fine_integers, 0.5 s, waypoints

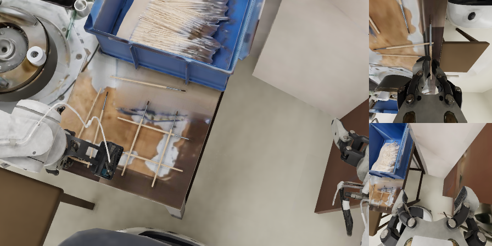R 452 -238 284, 79 13 -60, 16 -99 -2, 120. L 269 274 44, 3 -1 -100, -100 0 -3, 3. Camera 196 -7 996, 22 8 -97, 32 -95 0
45183,-23831,28365,-27281,-2022,-13629,12020,26926,27385,4439,-22027,22101,-442,288

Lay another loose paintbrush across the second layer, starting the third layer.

45183,-23831,28365,-27281,-2022,-13629,12020,30275,17953,4340,-22061,21958,-493,0
